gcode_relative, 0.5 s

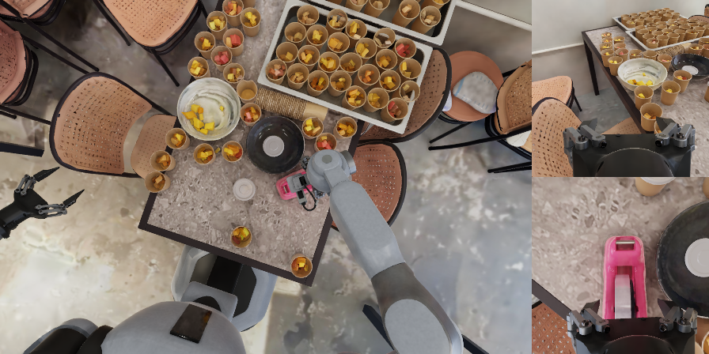R 510 -184 87, 0 1 -100, 75 66 0, 88. L 292 443 263, 74 -31 -59, -39 -92 -1, 90. Camera 424 -63 1053, 5 1 -100, 31 -95 0

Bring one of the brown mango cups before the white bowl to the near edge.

T1 G91 G1 X0.4 Y-0.6 Z26.9 A0.0 B0.0 C0.0 S89.8
